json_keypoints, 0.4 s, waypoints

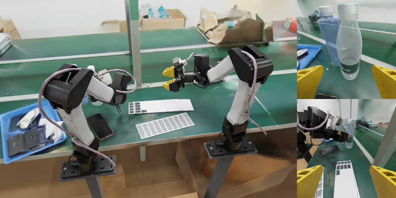R 313 -74 180, 19 97 -13, 98 -19 0, 87. L 343 243 143, 81 52 -26, 53 -85 -3, 91. Camera -497 141 754, 76 -12 -64, -16 -99 0
{"right": {"points": [290.3, -191.1, 196.0, 260.6, -64.1, 180.3, 365.8, -84.7, 179.9]}, "left": {"points": [245.8, 180.5, 173.7, 372.8, 196.3, 140.8, 313.9, 289.8, 144.3]}}

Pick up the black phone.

{"right": {"points": [290.3, -191.0, 196.1, 259.9, -64.0, 180.5, 365.8, -84.5, 180.1]}, "left": {"points": [105.3, 204.5, 150.5, 219.0, 195.1, 82.5, 171.7, 298.5, 84.2]}}
